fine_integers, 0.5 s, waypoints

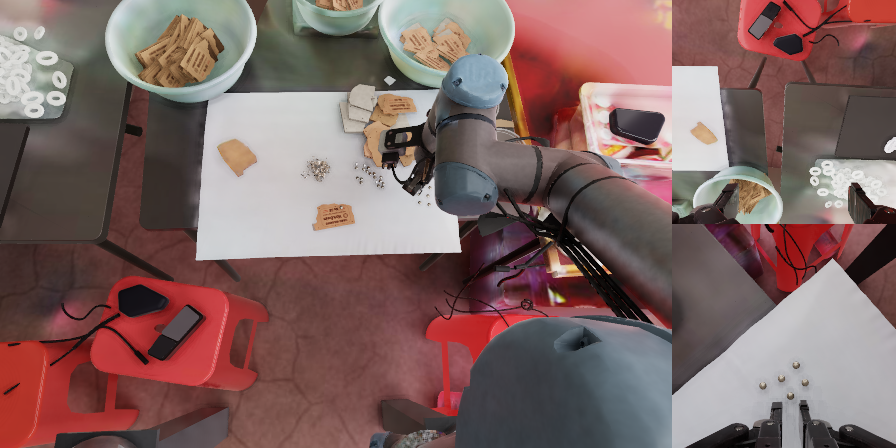R 503 -249 49, 0 0 -100, -74 67 0, 16. L 374 373 418, 45 2 -89, -2 100 1, 87. Camera 178 -44 768, 32 -5 -95, -3 -100 4
50280,-24930,4899,-12805,28674,22,1551,37385,37289,41787,-256,26718,234,8732

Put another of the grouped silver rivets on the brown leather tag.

50017,-25191,2262,-12578,28774,24,1540,37386,37293,41792,-256,26716,236,8734
